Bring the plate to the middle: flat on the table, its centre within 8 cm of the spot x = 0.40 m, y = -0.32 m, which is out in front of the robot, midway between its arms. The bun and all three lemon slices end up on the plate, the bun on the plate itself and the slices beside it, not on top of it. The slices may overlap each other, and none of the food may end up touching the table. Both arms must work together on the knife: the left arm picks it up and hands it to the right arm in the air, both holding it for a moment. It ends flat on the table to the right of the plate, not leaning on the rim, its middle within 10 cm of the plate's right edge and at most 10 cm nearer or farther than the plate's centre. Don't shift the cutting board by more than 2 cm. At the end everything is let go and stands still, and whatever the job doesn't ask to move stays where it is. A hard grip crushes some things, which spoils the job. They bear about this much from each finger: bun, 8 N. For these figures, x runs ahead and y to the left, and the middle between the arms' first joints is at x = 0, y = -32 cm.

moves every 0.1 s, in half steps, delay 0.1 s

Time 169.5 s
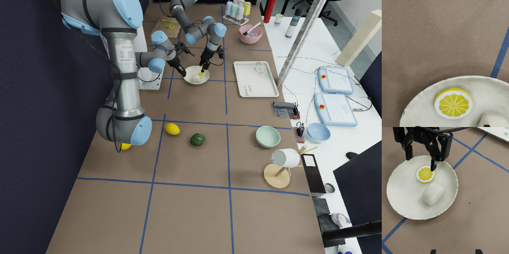C554 R488703499533591524559500419048 L519733550466594495513499401074

L461508684487508493500
L446494714485510494500
L432476733483510492500
L415454745481512492500
L429458689485508494500
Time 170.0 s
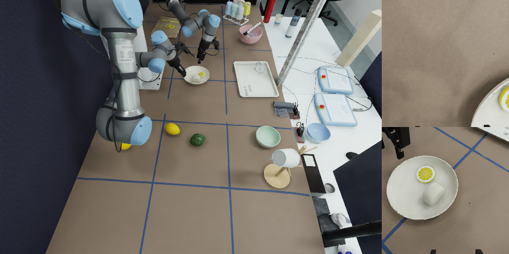C554 R488703499533591524559500419048 L512733580469594489509491401074

L419438688485510492500
L408420684485510492500
L395396687485510492500
L384378684483512492500
L382366666485510492500
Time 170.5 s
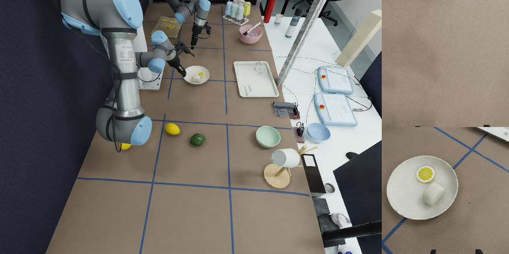C554 R488703499533591524559500419048 L500723606472595483504484401074

L386364644485510492500
L397370616487510491500
L413388588489508493500
L437414562491506495500
L458444539496504496500
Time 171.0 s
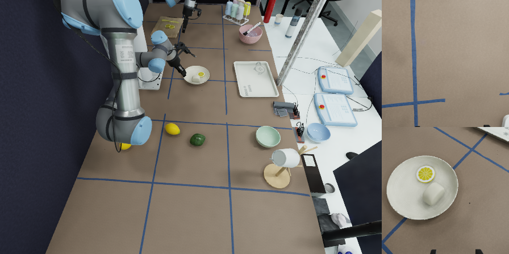C554 R488703499533591524559500419048 L483703628475594477497476403074

L476468521
L487484512
L495492507
L496496504
hold
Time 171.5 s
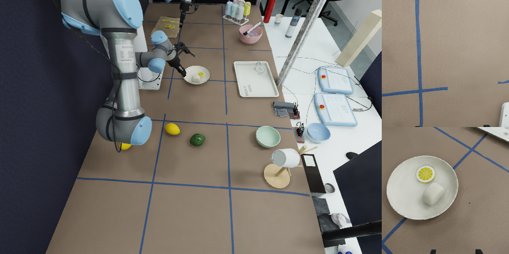C554 R488703499533591524559500419048 L480699630476594476496475403074

hold
hold
hold
L496510504
L486534522502500502500
L467568548506502501500
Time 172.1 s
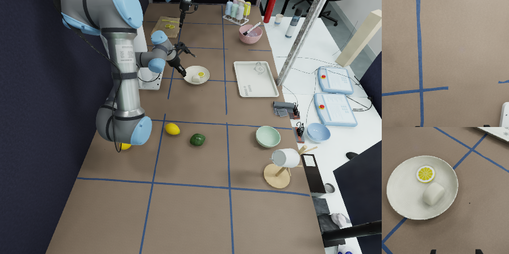C554 R488703499533591524559500419048 L480699631476594476496475403074

L443606583512504503500
L419636622516506502500
L396656663521508504500
L413626637518506502500
L400624666518508502500
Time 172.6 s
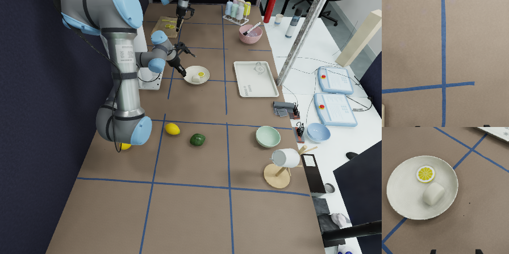C554 R488703499533591524559500419048 L471714644475595483494481402074

L389616696520510500500
L412588663516508500500
L403580694516510498500
L404562716518512498500
L405546740518514498500
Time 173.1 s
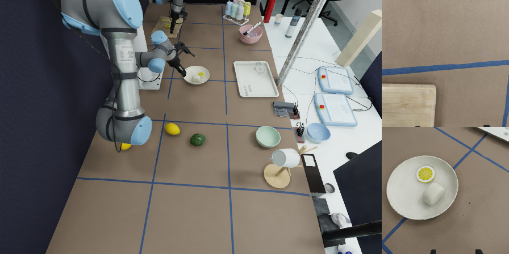C554 R488703499533591524559500419048 L457731670474596493489490401074

L427530693514510498500
L437512692512510497500
L452496679510510497500
L462488663510510497500
L475484632508508497500
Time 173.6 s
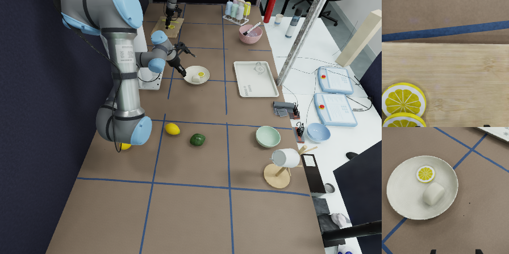C554 R488703499533591524559500419048 L445735703476597502483498402074

L484486590506506499500
L492492553
L495496529
L498498514
L499500508
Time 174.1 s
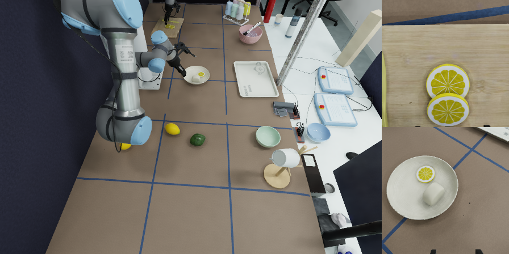C554 R488703499533591524559500419048 L443733713476597505480500402074

L498500504
hold
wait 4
L504512498
L508524497
L512534497
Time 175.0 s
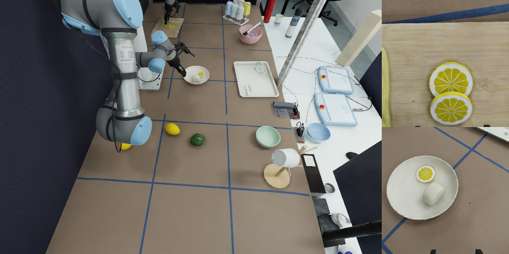C554 R488703499533591524559500419048 L443733714476597505480500402074

L511542495
L510542497
L508536497
L504530498
L504524498
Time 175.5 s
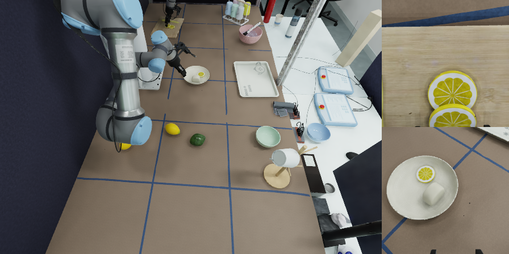C554 R488703499533591524559500419048 L444739714476597505480500402074

L502516496500500498471
L502512496498500498471
L502506496498500498471
L502504496
L502502496500500500482
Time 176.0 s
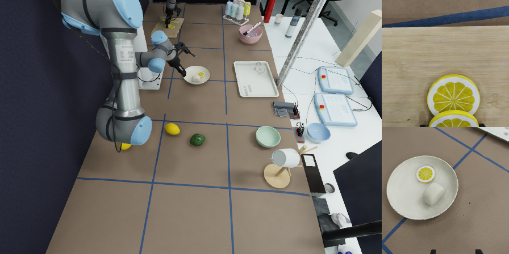C554 R488703499533591524559500419048 L444741714476597505480500402060

L502502496500500500488
L502490496500500500488
L502478496500500500488
L502468496
L504458496
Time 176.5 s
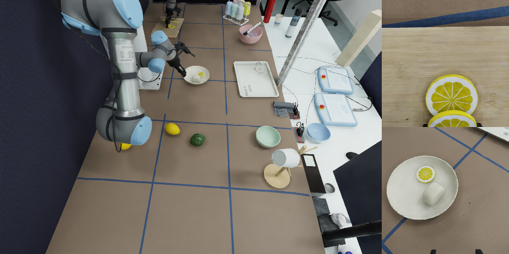C554 R488703499533591524559500419048 L444740714476597505480500402057

L503454494
L505452491
L505460491
L505472493
L504482496
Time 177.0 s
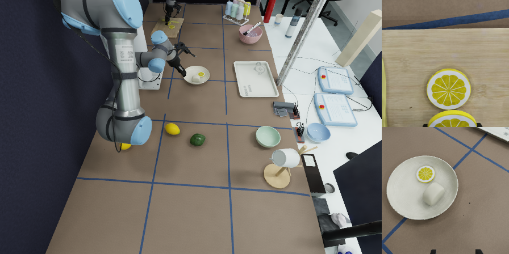C554 R488703499533591524559500419048 L444733713476597505480500402057

L504490496
L502496498
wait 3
L503502490
L510508461498498500490
L519514417494496501490
